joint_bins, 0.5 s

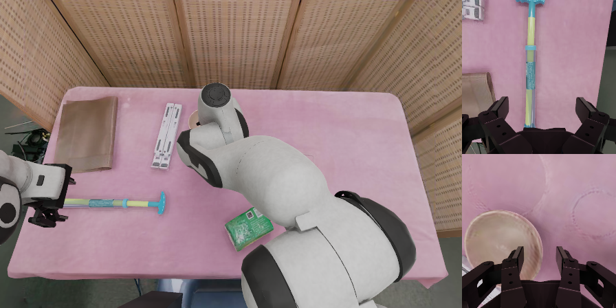R joints 28 41 0 -97 1 150 41, 644 82 70, 18 11 -98, -85 -49 -21, 42. L joints 6 -22 21 -154 10 132 59, 348 425 220, 0 0 -100, -100 -7 0, 85. Camera 243 -2 879, 37 1 -93, 6 -100 2

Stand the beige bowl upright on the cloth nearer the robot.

129 134 127 132 127 130 129 0 128 128 128 128 128 128 128 255
